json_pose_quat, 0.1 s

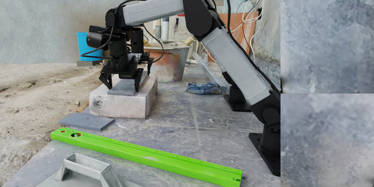R 415 -314 94, -2 -14 -99, 100 -3 -1, 92. L 423 -29 93, -2 -41 -91, -100 4 0, 92. Camera 247 797 305, 14 -95 -27, -99 -14 0
{"right": {"position": [0.415, -0.314, 0.094], "rotation": [0.045, 0.715, 0.696, -0.056], "gripper": 0.092}, "left": {"position": [0.423, -0.029, 0.093], "rotation": [0.153, 0.676, -0.706, 0.143], "gripper": 0.092}}

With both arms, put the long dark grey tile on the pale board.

{"right": {"position": [0.412, -0.313, 0.092], "rotation": [0.040, 0.716, 0.695, -0.052], "gripper": 0.051}, "left": {"rotation": [0.153, 0.676, -0.706, 0.144], "gripper": 0.051}}
